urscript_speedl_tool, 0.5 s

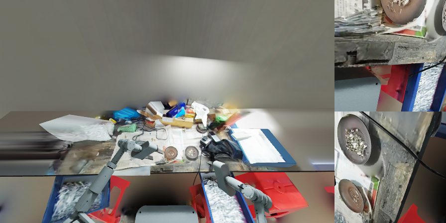R 298 824 261, -15 82 55, 22 57 -79, 88. L -76 824 362, 56 82 14, 79 -57 21, 88. Base. Camera 970, 0 71 70, 100 0 0

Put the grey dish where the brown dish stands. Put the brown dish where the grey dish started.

speedl(in_tool([0.000, 0.000, 0.000, 0.00, 0.00, 0.00]), a=5) # right
rq_move(1) # right
speedl(in_tool([0.000, 0.000, 0.000, 0.00, 0.00, 0.00]), a=5) # left
rq_move(1) # left
set_base([0.051, 0.000, 0.000])
